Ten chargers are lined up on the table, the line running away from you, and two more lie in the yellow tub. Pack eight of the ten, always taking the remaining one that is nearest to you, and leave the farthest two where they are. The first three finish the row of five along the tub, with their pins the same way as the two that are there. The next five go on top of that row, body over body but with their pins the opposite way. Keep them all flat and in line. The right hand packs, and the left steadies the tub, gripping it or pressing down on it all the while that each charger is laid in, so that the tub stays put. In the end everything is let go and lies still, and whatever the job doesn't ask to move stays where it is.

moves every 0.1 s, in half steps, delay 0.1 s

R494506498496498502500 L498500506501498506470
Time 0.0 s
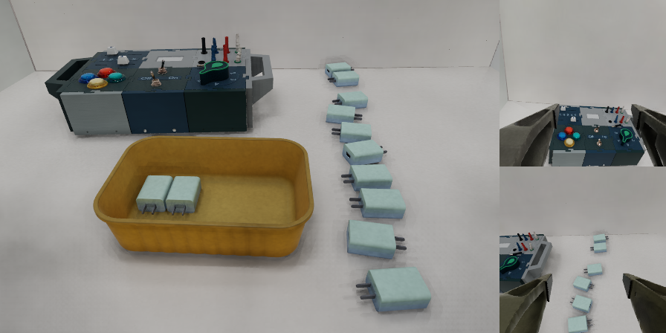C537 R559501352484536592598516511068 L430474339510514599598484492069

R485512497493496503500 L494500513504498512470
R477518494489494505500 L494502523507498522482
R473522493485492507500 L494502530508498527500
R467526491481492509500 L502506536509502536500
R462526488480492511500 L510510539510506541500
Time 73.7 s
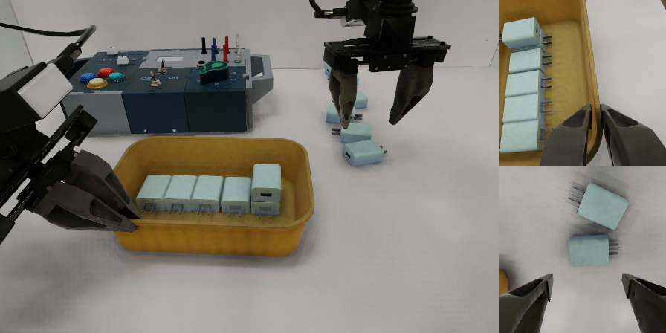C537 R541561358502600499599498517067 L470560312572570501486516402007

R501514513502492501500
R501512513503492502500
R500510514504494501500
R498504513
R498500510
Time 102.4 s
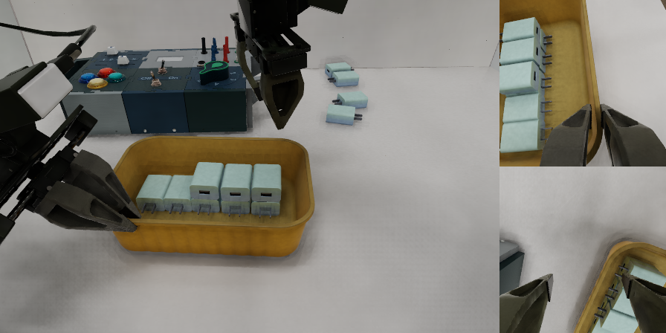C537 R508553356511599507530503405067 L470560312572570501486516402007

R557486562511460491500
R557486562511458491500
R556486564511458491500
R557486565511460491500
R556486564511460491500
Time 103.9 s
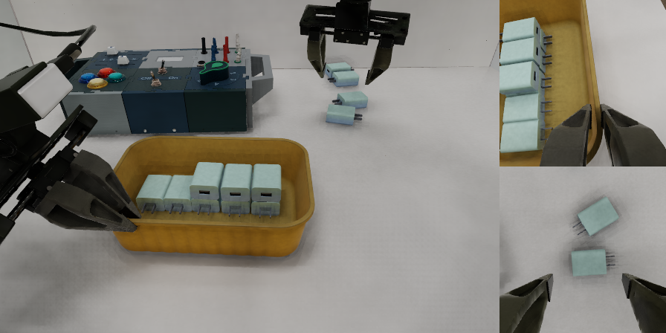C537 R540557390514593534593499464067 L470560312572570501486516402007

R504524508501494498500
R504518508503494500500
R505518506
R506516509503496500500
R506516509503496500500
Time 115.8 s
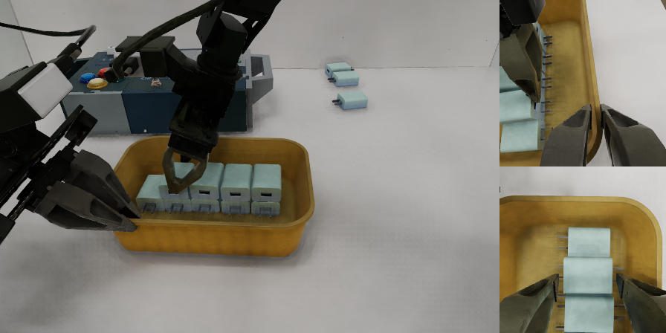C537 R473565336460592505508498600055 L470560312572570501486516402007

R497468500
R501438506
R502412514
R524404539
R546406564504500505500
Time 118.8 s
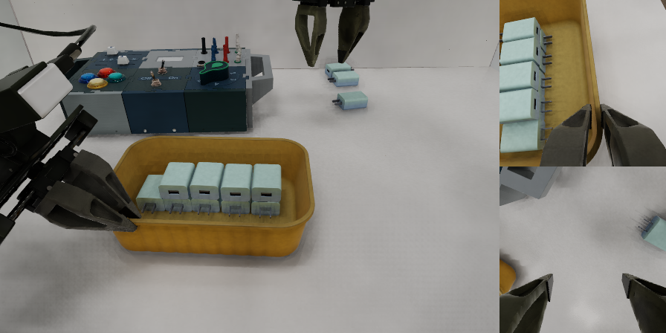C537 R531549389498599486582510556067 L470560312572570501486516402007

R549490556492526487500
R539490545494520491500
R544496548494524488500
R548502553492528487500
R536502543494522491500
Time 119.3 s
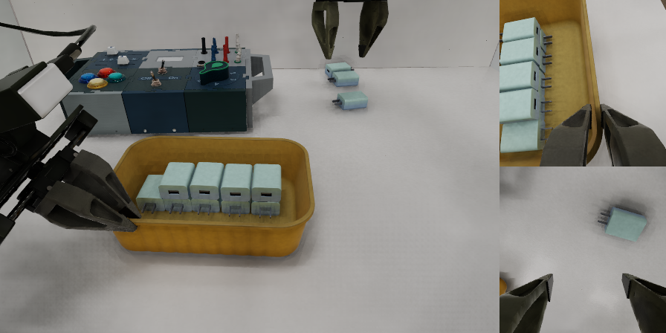C537 R541551398504597478592505538067 L470560312572570501486516402007

R534514536494520491500
R527524534495522489500
R524530532495522489500
R516526523497514493500
R508520516501508496500
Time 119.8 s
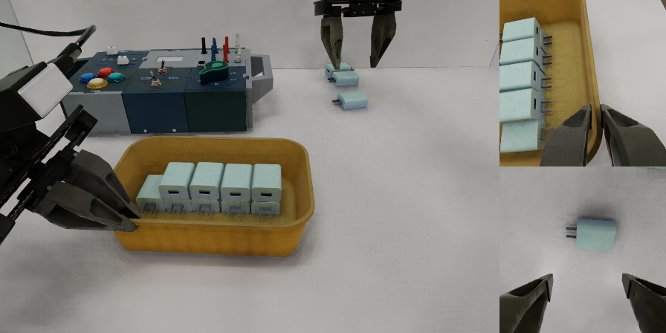C537 R547559403507595470597500523067 L470560312572570501486516402007

R504514512
R501508513503504500500
R501504513
R502502511
R502502511504502498500
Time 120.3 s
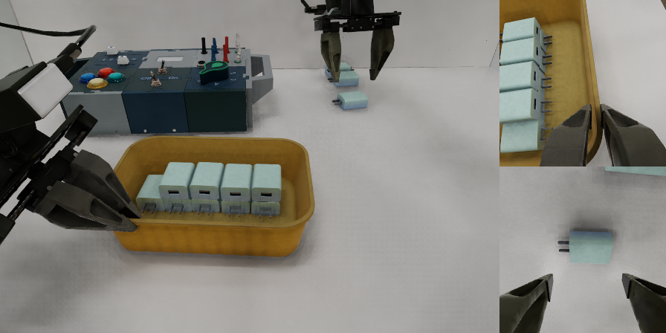C537 R548564403507594468598499521067 L470560312572570501486516402007

R502502511
R500500510504502498500
R499492512
R499486512
R498484510
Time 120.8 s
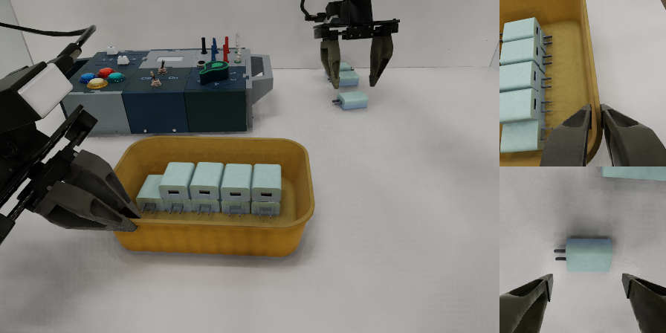C537 R549567403508594467598498519067 L470560312572570501486516402007

R499484509
R499484509
R499484509
R497484508
R500486507
R499492504
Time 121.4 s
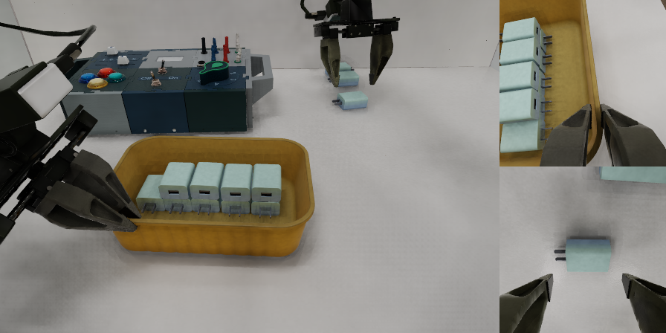C537 R549566404508595468598498519067 L470560312572570501486516402007

R499492504
R500492503
R500492503
R502494501
R499494502
R499494502
R499496502
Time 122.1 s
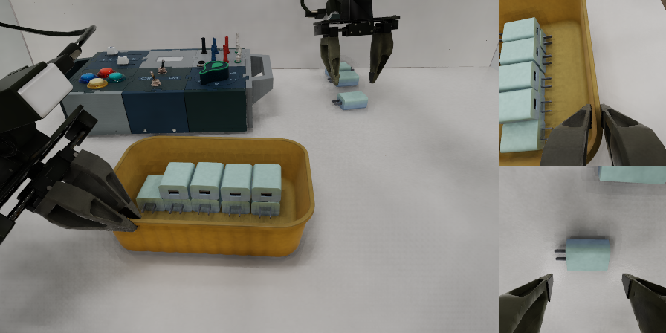C537 R549566405508595469598498519067 L470560312572570501486516402007

R500496503
hold
hold
hold
hold
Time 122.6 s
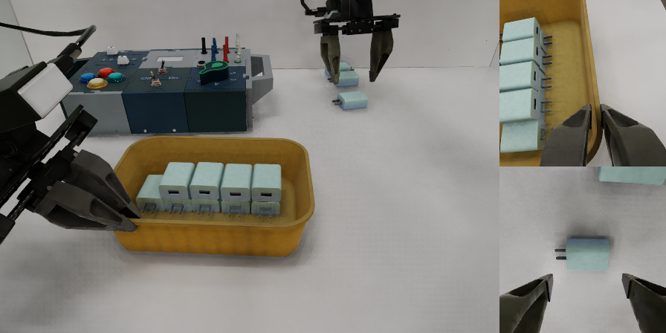C537 R548565405508595469598498519067 L470560312572570501486516402007

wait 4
R500504497
R500514497
R501522498
R501522496
R500524493
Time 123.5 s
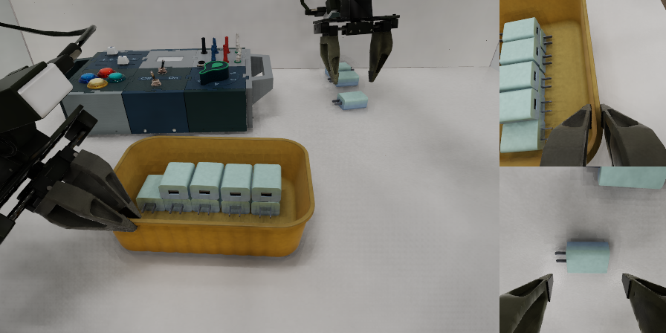C537 R548566406508595471598498519067 L470560312572570501486516402007

R501528491
R501530491
R501530491
R501532488
R501536488
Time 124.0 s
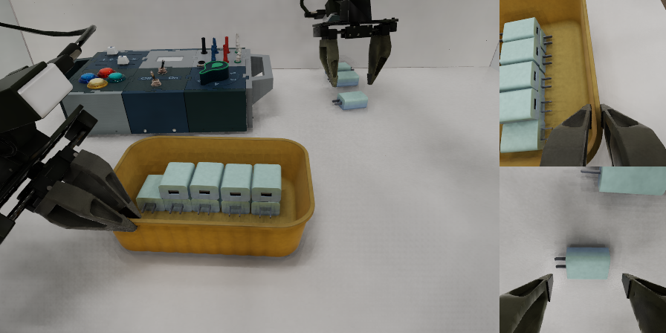C537 R548567406508596472598498519067 L470560312572570501486516402007

R501534488494500501500
R501530488494500501500
R504528488493502500500
R505524486493500500500
R504524488494500498500
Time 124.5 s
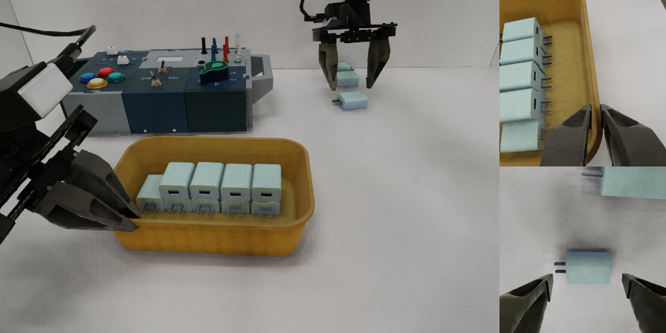C537 R548569406507596472598498519067 L470560312572570501486516402007

R502522490
R502518490
R501516491
R501508496
R501506498
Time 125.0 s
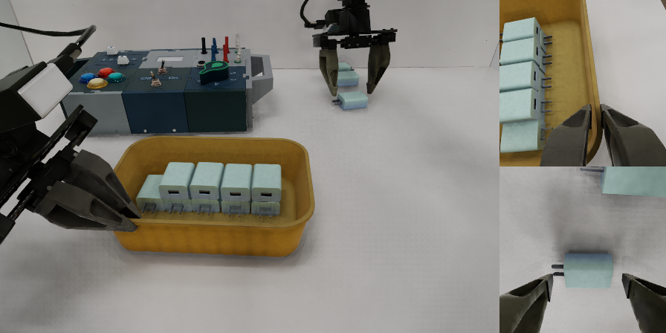C537 R548572405508595470598498519067 L470560312572570501486516402007

hold
hold
R499496502
hold
R499496502
R499496502
R499496502
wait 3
R499498502500500500470
R502498501500500500470
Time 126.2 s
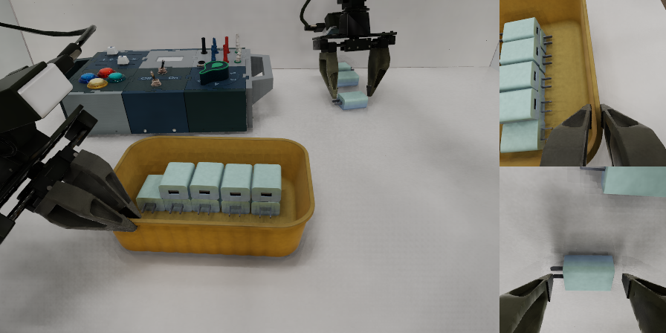C537 R549572404508595469598498519056 L470560312572570501486516402007

R500498503502500501481
R499500502502500501491
R500500500500500500491
R500500500500500500491
R500484500
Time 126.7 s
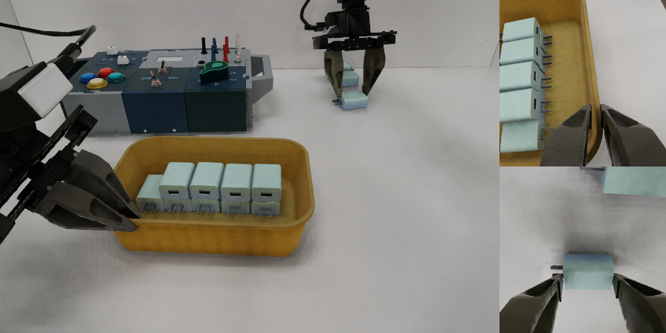C537 R549572404508595469598498519047 L470560312572570501486516402007

R500468500
R500440500
R498410503502504501490
R492392501504516501490
R484384498507530500490
R475396490506538502490
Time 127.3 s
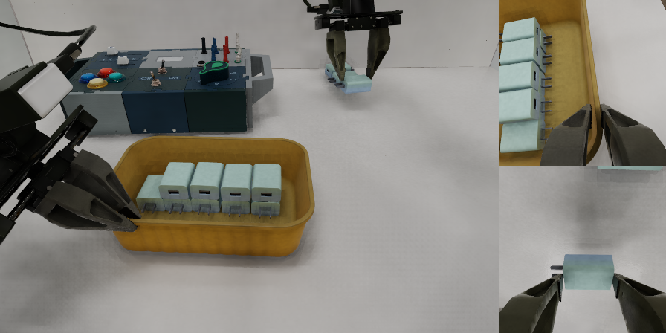C537 R548558403506595468599497510047 L470560312572570501486516402007

R471414479502542501490
R462434471502542501490
R455444466502542501490
R443458460503542502490
R435468454502540504490
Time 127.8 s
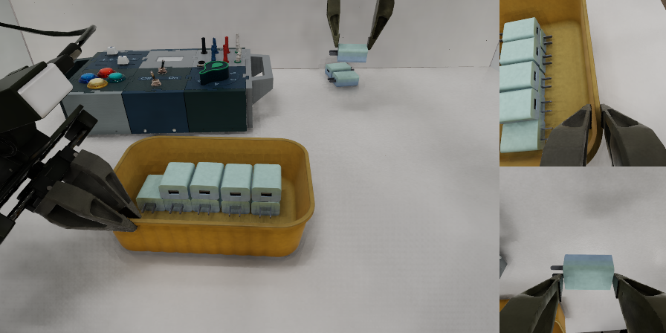C537 R542546399496595469598497478047 L470560312572570501486516402007

R434478451503540502490
R434484451502542501490
R437490451502542501490
R437492451500542503490
R438492452502542501490
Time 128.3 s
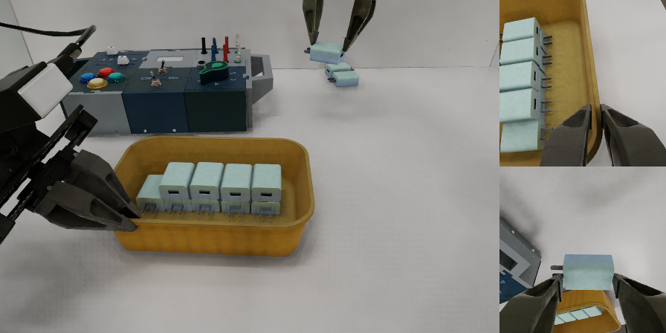C537 R529544388485595474582497443047 L470560312572570501486516402007

R438494452502542501490
R437494451502540501490
R438496449500540503490
R438496449500542503490
R440498450502542501490
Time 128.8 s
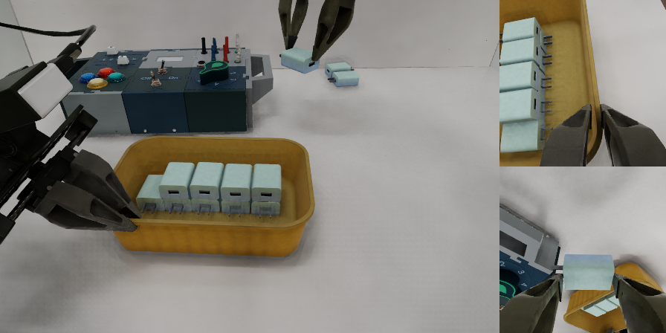C537 R516543378477596482558498419047 L470560312572570501486516402007

R438498449500542500490
R438500449500540500490
R441500449500540500490
R441502449500542500490
R442502447500542500490
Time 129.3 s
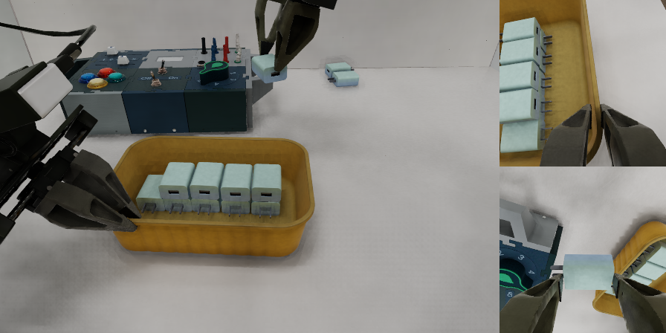C537 R505542369473596490530499405047 L470560312572570501486516402007

R442504447500540500490
R440504446500538500490
R439506445500538500490
R435506440500524500490
R435506440501512498490
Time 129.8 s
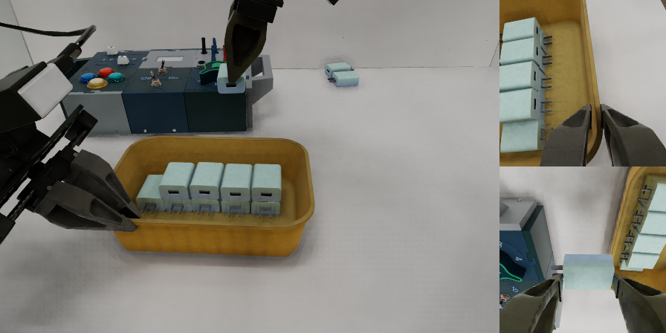C537 R492542359471596500497499400047 L470560312572570501486516402007

R441508441500506497490
R439508440
R437510441
R435514440
R453514459
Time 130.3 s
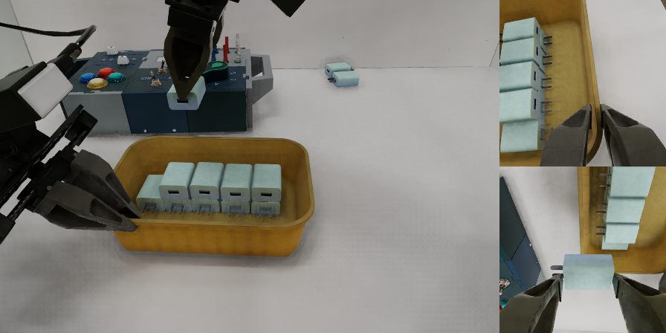C537 R479541347471596503491500400047 L470560312572570501486516402007

R456534465
R457548467
R454552465
R458546466
R473546476
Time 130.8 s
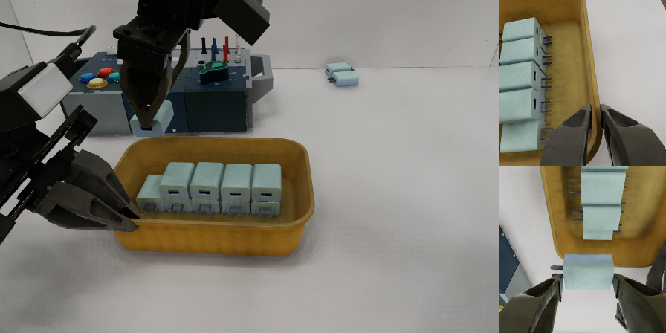C537 R469547338471596503492500400047 L470560312572570501486516402007

R484544488
R491544491
R494542491
R495538489
R496538488
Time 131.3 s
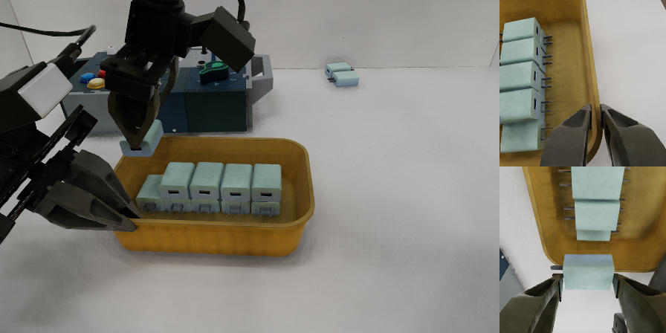C537 R467552338470595503491501400047 L470560312572570501486516402007

R498538486
R499538487
R500536486
R500532486
R503528485496498495490
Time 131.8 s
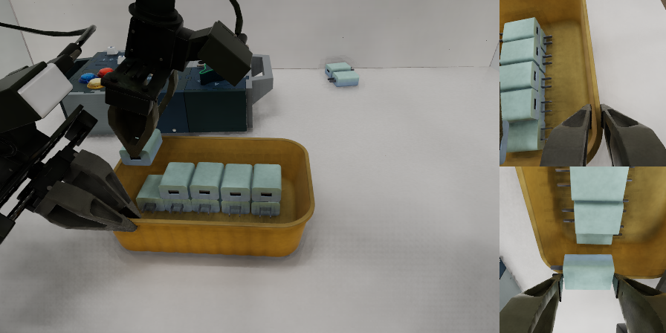C537 R466555338470595504491501400047 L470560312572570501486516402007

R503526485496498495490
R505524486
R505524486496498495490
R503524485496498495490
R504516488
R503510492
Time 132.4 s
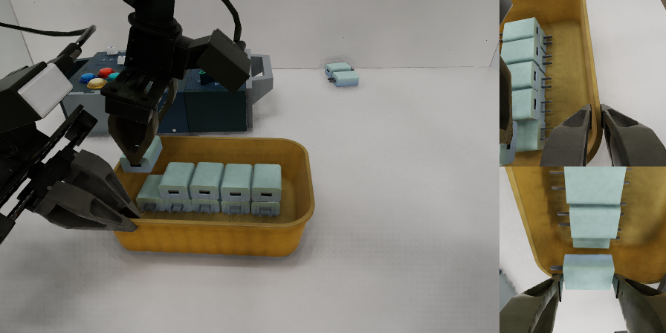C537 R466557337471596503492500400047 L470560312572570501486516402007

R502508497
R501504498
hold
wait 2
R503506500
R504514498
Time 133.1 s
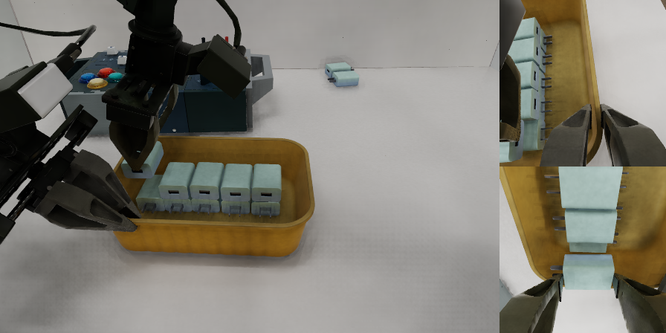C537 R466558336472596502492500400047 L470560312572570501486516402007

R503522500
R503524500
R502522501
R502520501
R500518503
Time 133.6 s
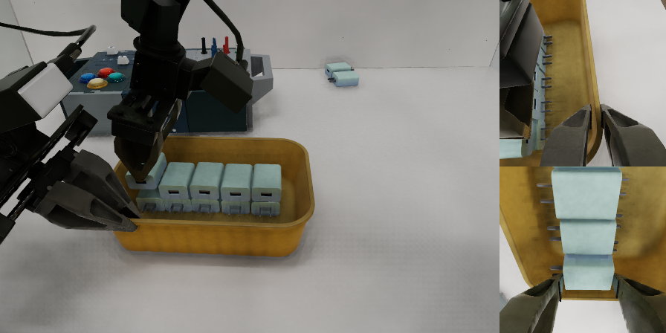C537 R466562336472596502491499400047 L470560312572570501486516402007

R503516502
R503514502
R502512504
R502508504
R502506504
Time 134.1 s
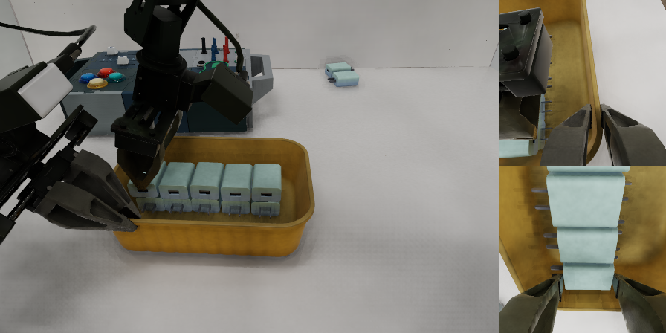C537 R466565336472596502492499400047 L470560312572570501486516402007

R502504504
R503502502
R503502502
R503502502
R503502502
R503502502
R503502502
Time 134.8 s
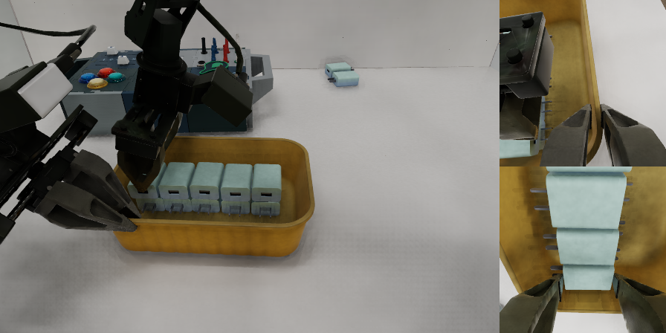C537 R466566336471596502492500400047 L470560312572570501486516402007

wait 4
R502500501498500499514
R502500501498500499508
R500498503500500500505
R496496502
R496496502
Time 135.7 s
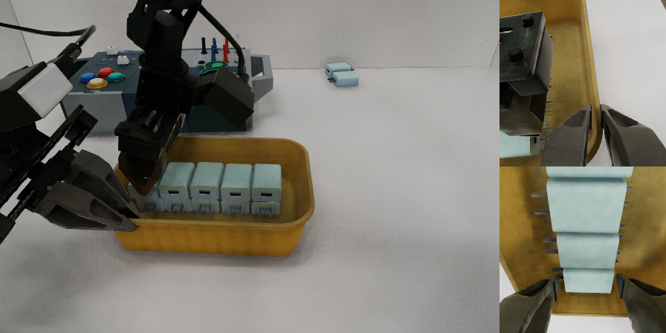C537 R467566336472596501492499400055 L470560312572570501486516402007

R497496500
R497484500 L500500500501502498514
R497472500 L500500500501502498512
R498448503 L501500498500500500529
R494424505 L500502500500500500521
R497404508 L498490499500500500512
R500396507503502507500 L500478497
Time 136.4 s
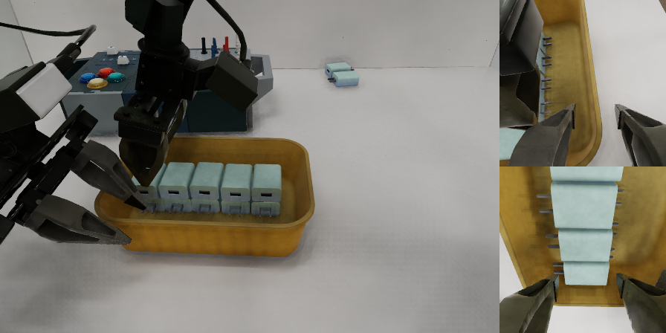C537 R469561335474597500493498400055 L470559312572569501485517402037

R500410507503502507500 L500476500
R523408506502502504513 L497456493500500500531
R543402505502502504513 L495438487499500502531
R563420500502502504508 L495434487502500501518
R567450498 L494444488
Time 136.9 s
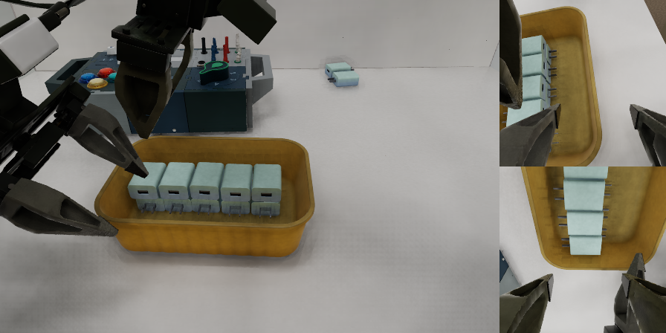C537 R474543335473596500493498400066 L471550311573569500485516402067

R559472495 L494456491
R547480496 L496468495
R536484498 L496476495
R531486497 L498484496
R526488498 L498488499
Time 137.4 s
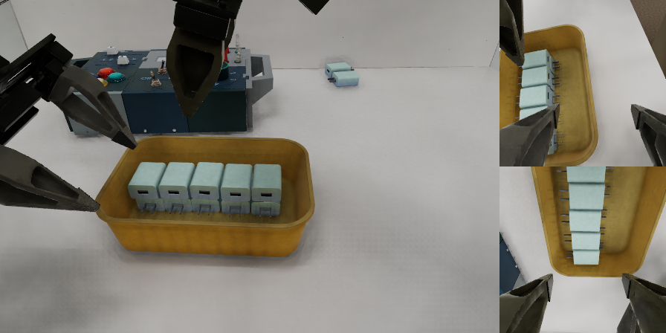C537 R486538334472596500493498400067 L470541310572569501484518403068

R522490501 L498490499
R519492501 L498492499
R517494500 L497492500
R517492500 L499492502
R517492500 L499492502
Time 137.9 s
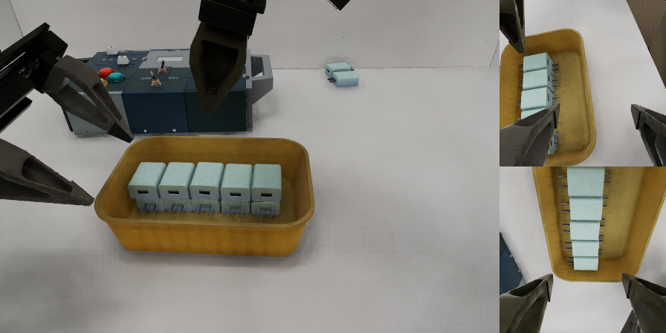C537 R490537334472596500493498400067 L470539309572569500484517403068

R513494499 L499496502
R506494502
R502496501
R502496501 L499500504
R502496501 L499500504
R499494502 L499500504
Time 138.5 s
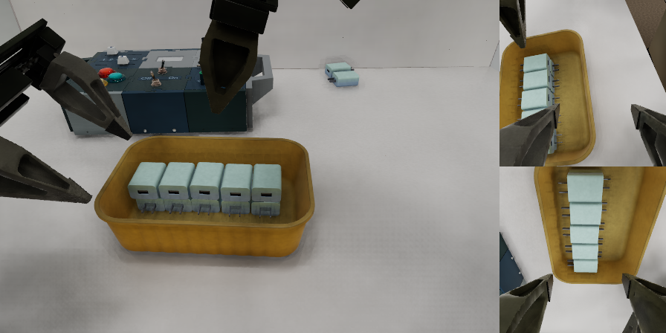C537 R491537334472596501492498400067 L470538309572569500484517403068

R499496502
hold
hold
hold
hold
